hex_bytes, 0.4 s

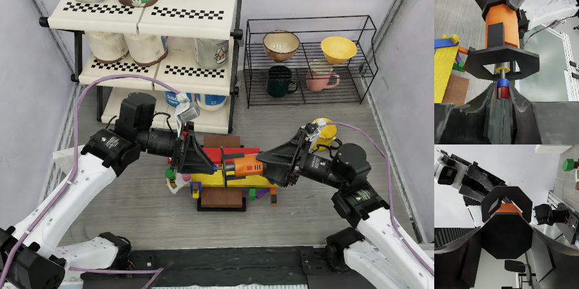R 96 657 360, -92 1 40, 0 100 -1, 58. L -25 647 350, 96 26 -6, 8 -49 -87, 14. Camera 953, -1 85 53, 100 1 0

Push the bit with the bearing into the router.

7FA8087FF7F67F7809D478297FE854800800800FFF
